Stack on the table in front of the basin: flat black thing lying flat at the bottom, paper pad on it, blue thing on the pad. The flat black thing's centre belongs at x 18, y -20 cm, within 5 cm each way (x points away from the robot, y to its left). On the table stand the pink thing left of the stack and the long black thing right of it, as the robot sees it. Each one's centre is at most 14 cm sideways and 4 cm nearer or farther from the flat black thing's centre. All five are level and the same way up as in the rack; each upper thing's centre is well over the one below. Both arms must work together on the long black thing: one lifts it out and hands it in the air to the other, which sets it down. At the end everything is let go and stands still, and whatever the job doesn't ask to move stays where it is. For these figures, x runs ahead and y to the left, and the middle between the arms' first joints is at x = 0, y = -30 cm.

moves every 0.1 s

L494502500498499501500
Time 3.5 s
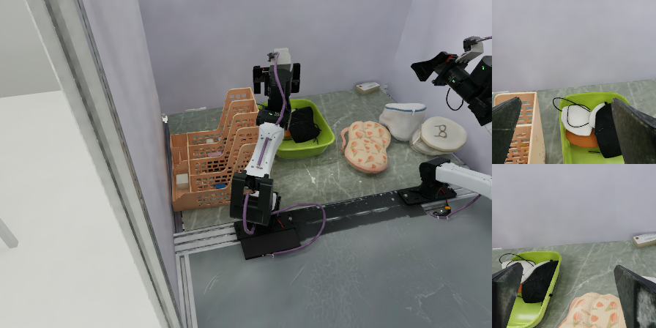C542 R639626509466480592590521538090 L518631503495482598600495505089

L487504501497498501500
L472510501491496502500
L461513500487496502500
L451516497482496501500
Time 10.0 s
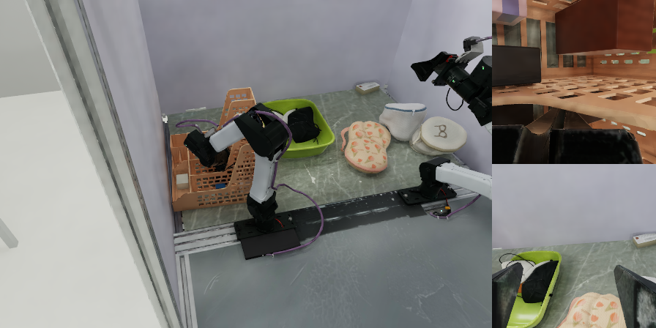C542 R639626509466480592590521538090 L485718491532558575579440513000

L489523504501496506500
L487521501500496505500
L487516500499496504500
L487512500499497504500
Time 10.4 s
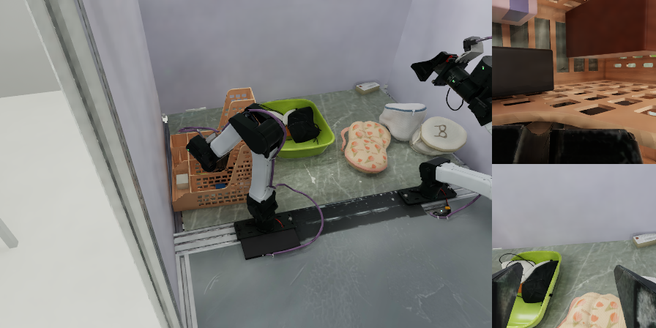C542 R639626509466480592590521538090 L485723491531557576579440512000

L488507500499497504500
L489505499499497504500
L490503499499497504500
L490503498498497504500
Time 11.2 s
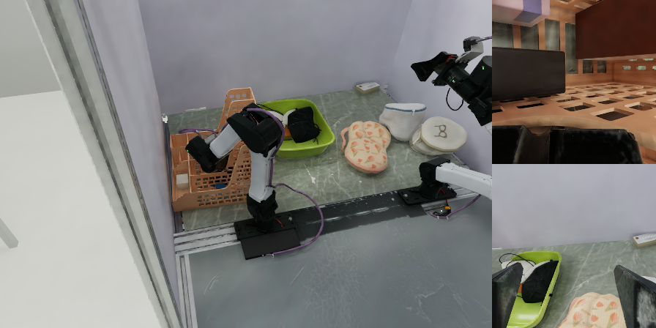C542 R639626509466480592590521538090 L483725491529559576580442514000

L495501499
L498500500
hold
hold
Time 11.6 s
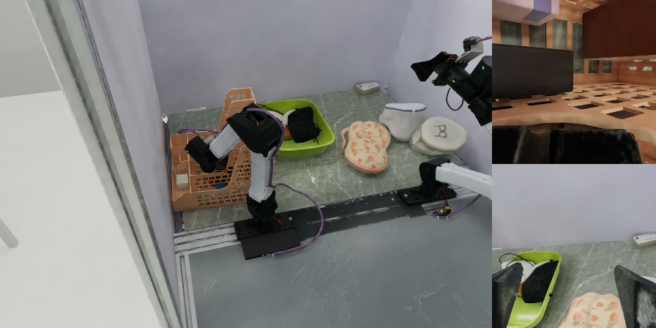C542 R639626509466480592590521538090 L482725491527560576581443516000

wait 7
L498499500500500501500
L496500499499500503500
L492500498498500506500
L489500498497501509500
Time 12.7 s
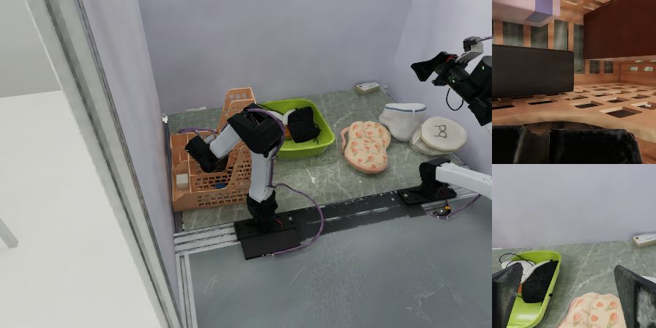C542 R639626509466480592590521538090 L482725491526560576582445516000

L486500497496501510500
L484501497495501511500
L484500498495501512500
L484499499495502513500
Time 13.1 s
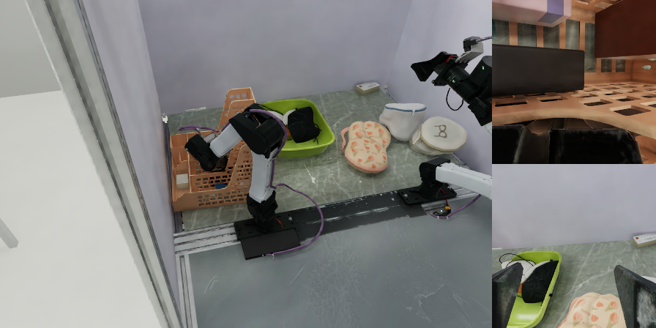C542 R639626509466480592590521538090 L479725490521564574587453516000

L484498499495502513500
L482499498494502513500
L483499498494502513500
L483498499495502512500
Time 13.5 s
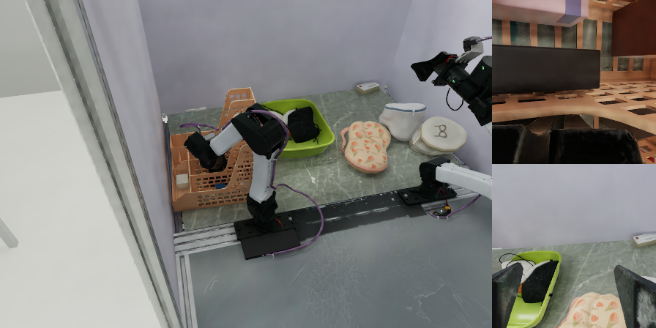C542 R639626509466480592590521538090 L475726489514569571591463518000

L486497499496502511500
L488497500496501509500
L491497501497501506500
L493497501498501505500
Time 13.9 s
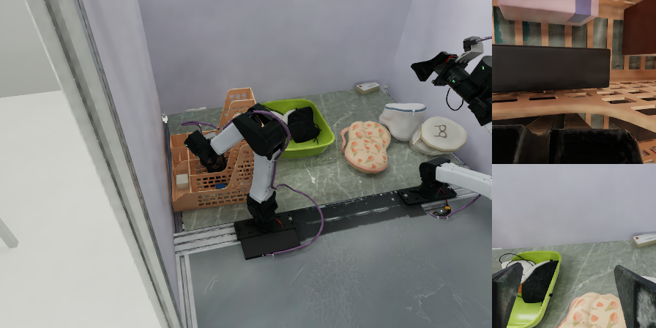C542 R639626509466480592590521538090 L473726489511571569593469518000

L494497502498501503500
L495497502498501503500
L495497502498501503500
L496497502
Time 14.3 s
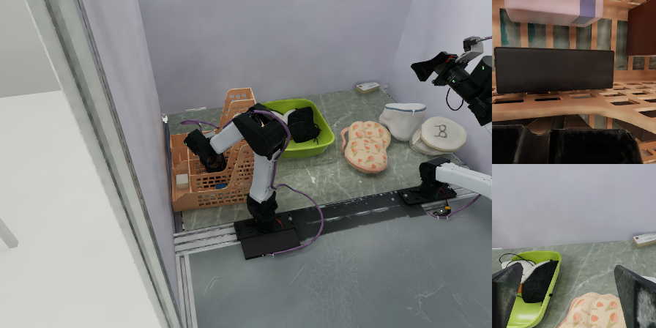C542 R639626509466480592590521538090 L472725489509572568594471518000

L499498502
hold
hold
hold
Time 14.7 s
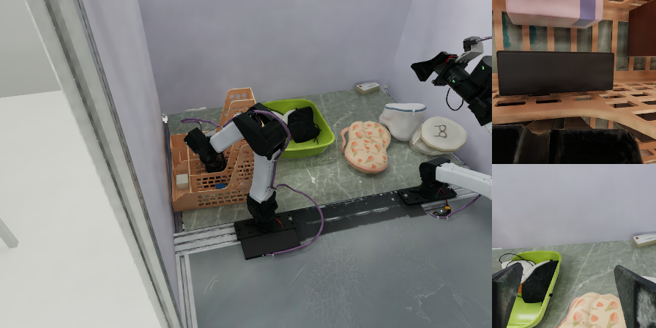C542 R639626509466480592590521538090 L472725489509573568595472517000

L501497501
L502494501
L501484501500499504500
L500475500499499508500
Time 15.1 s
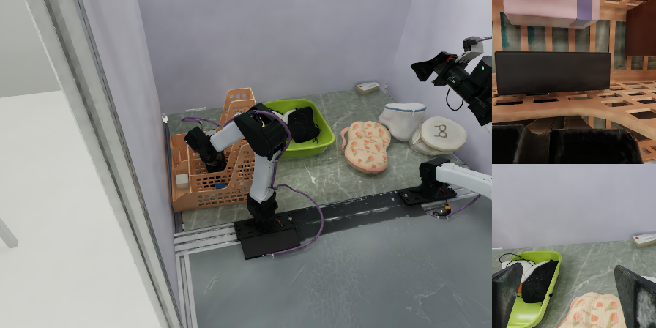C542 R639626509466480592590521538090 L472723489508574567595474517000

L485477496498497514500
L470486491497495517500
L465500487496494515500
L466507486495495513500
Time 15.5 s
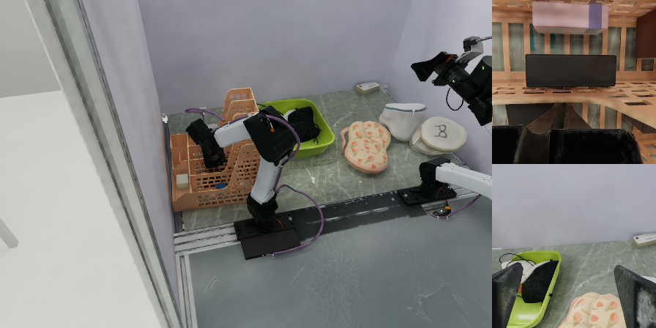C542 R639626509466480592590521538090 L467718488496575566598488519000

L471506490497496511540
L477505494498498509540
L483504498499499506540
L487503499500498504540
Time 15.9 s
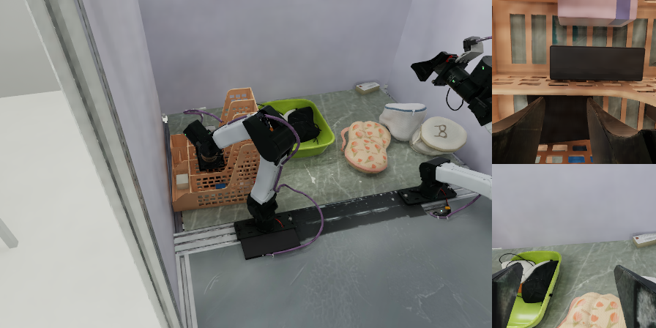C542 R639626509466480592590521538090 L463719486491577563598496520048

L489502500501498503540
L489500500501498503529
L490500500502498502507
L491501500502498502500
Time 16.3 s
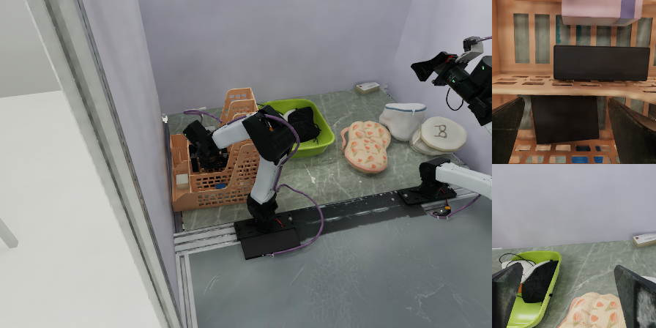C542 R639626509466480592590521538090 L461719485489577563598497520083

L492501501
L496501501
L499502500
L501502499
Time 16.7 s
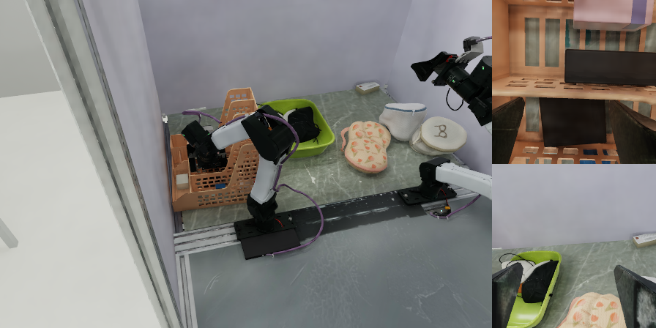C542 R639626509466480592590521538090 L459719486487575564598499521083

L502502499
L503502499
L503503499
L503502499
L503502499
L503502499
L503502499
L506503501499501498500
L508504503498501497500
L508504503498501496500
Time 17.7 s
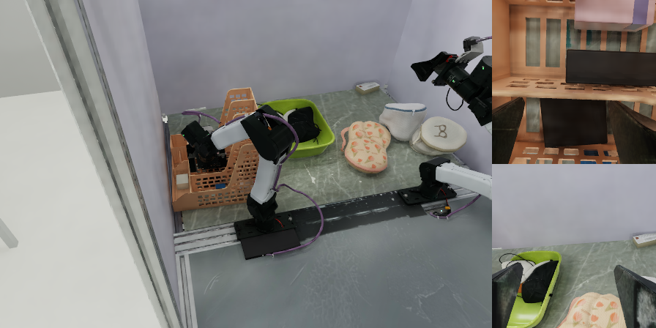C542 R639626509466480592590521538090 L459720486487576564598498521083

L507504502497501496500
L506503502498501497500
L505502503
L504504503
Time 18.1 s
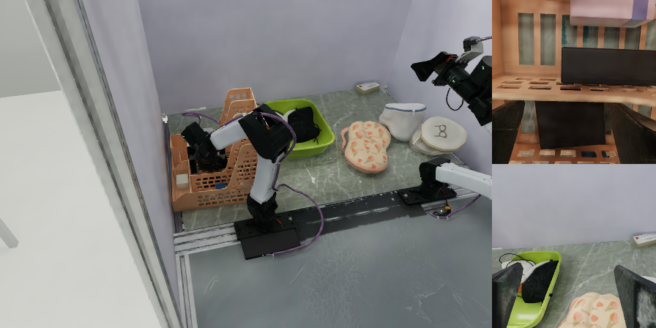C542 R639626509466480592590521538090 L460721486489577563598497521083

L504507503
L503506503
L503507504
L502507505
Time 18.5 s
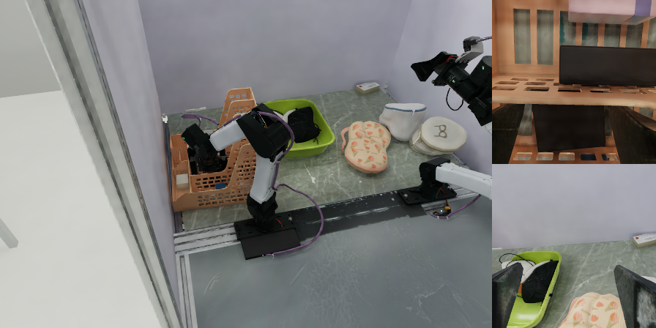C542 R639626509466480592590521538090 L461723486490578562598496521083

L502508505
L502507504
L502505504
L502504505
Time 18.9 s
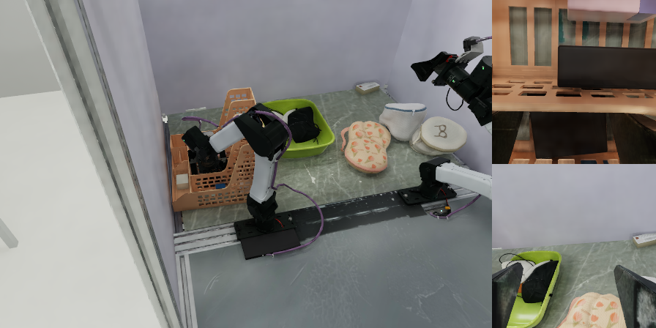C542 R639626509466480592590521538090 L461726486490578562598496521083

L502503505
L502502504
L502501504
L502500503
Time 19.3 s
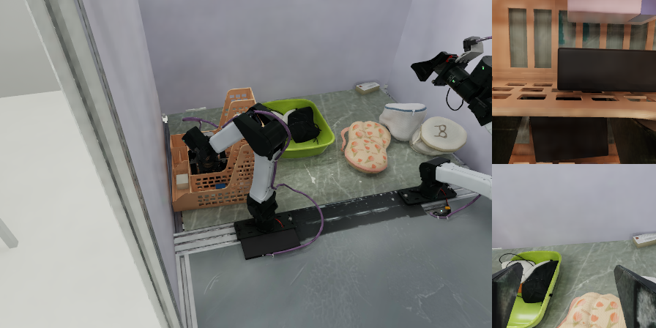C542 R639626509466480592590521538090 L460726486490577563598496520083

L502500503
L503500503
L502500502
L502500501
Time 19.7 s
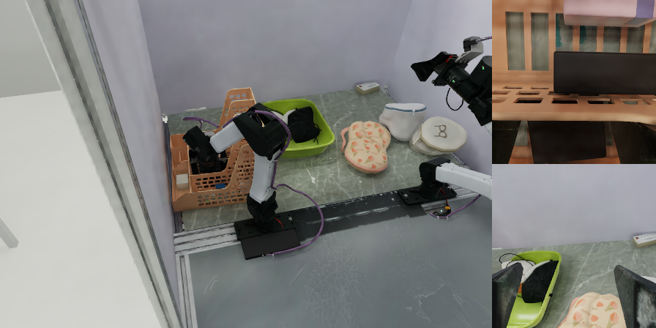C542 R639626509466480592590521538090 L461726487491577563598496520083

hold
hold
hold
hold
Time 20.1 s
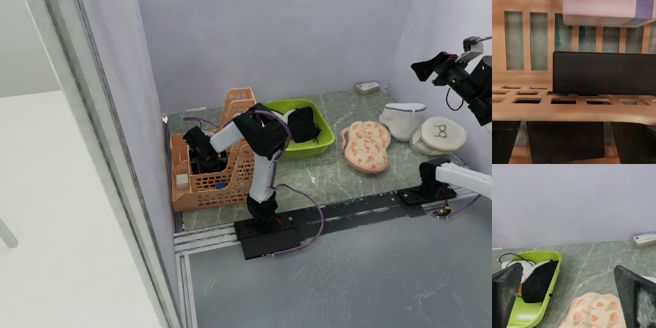C542 R639626509466480592590521538090 L461726487491577563598495520083

hold
L499500500500500500460
L499500500500500500460
L500500500500500500460
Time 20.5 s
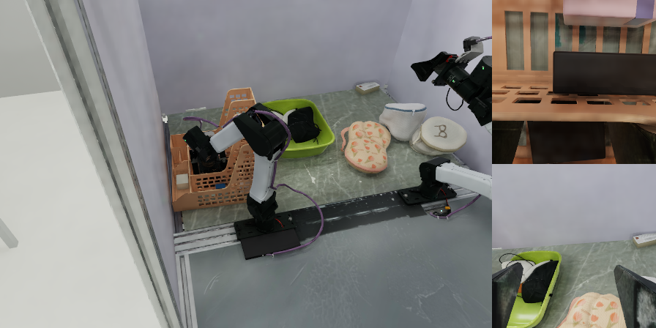C542 R639626509466480592590521538090 L461726487491577563598495520076

L499500500500500500460
L499500500500500500460
L500498500
L499497501
L499492501
L499487502
L499479502
L499470502
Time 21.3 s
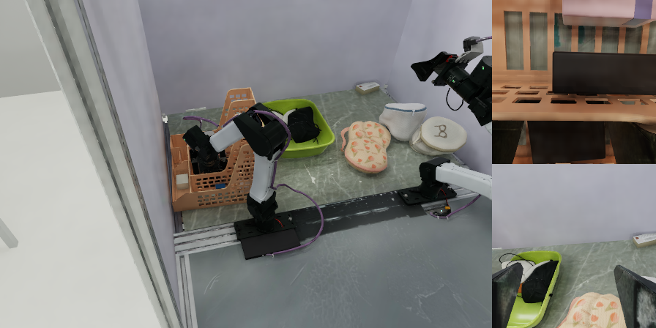C542 R639626509466480592590521538090 L461725487491578562598495520076

L499460501
L499454501
L500451501
L501450500
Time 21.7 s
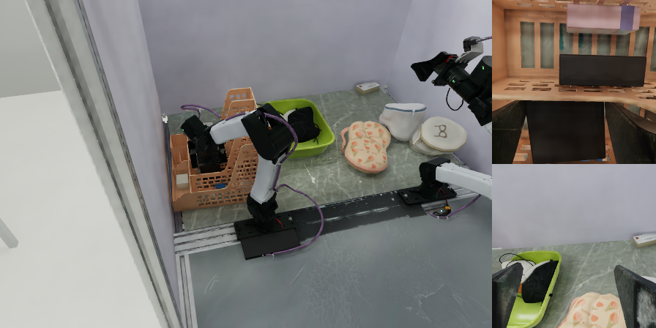C542 R639626509466480592590521538090 L461715487490578562598496521076

L501454500
L502458500
L503467500
L503473500
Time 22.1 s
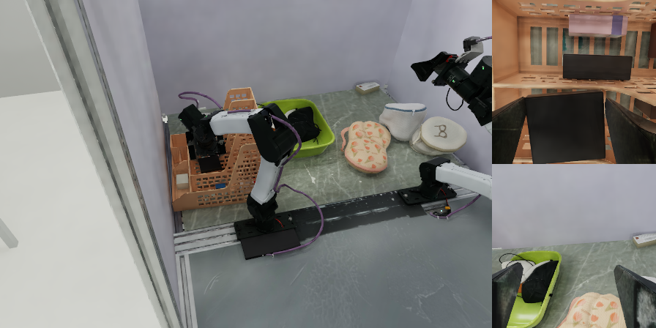C542 R639626509466480592590521538090 L460706487490578562598496521076

L503480500
L502484501
L502485502
L501485502
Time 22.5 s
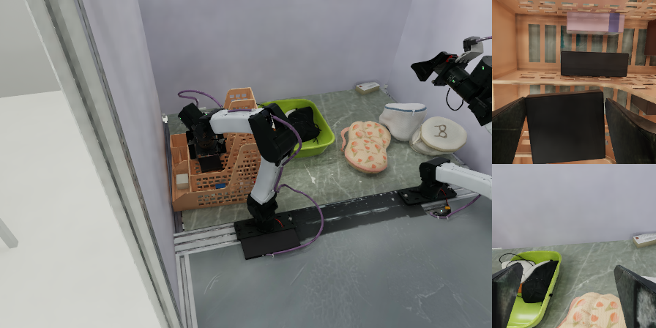C542 R639626509466480592590521538090 L461705487491579561598495521076

L500484503
L500484503
L500486503502500502490
L501491502
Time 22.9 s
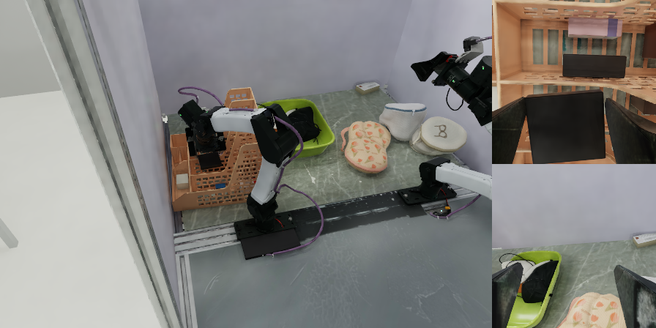C542 R639626509466480592590521538090 L460702487490578562598496521076

L502497500
hold
hold
hold
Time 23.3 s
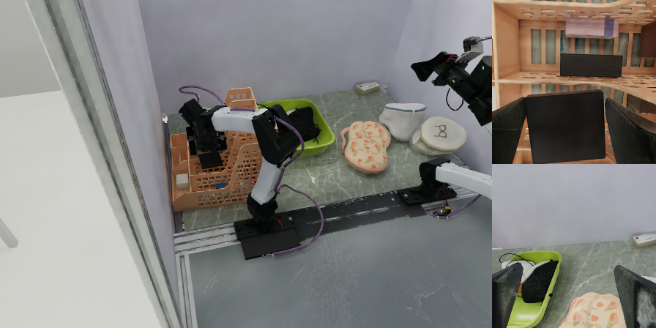C542 R639626509466480592590521538090 L461701487490578562598496521076

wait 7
L496495497500499501490
L494490494500497502490
L493476487498496504490
L494464480497495506490
L498446469495493510490
